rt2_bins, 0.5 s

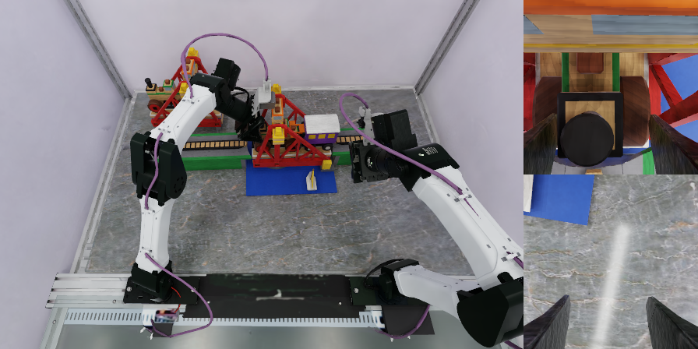R 270 -235 183, 57 10 -82, 17 -99 0, 47. L 438 37 140, -1 -76 -65, -100 -2 4, 54. Camera -110 4 850, 49 3 -87, 1 -100 -3

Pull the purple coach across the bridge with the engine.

0 128 128 128 128 128 128 115 128 126 125 127 128 128 92
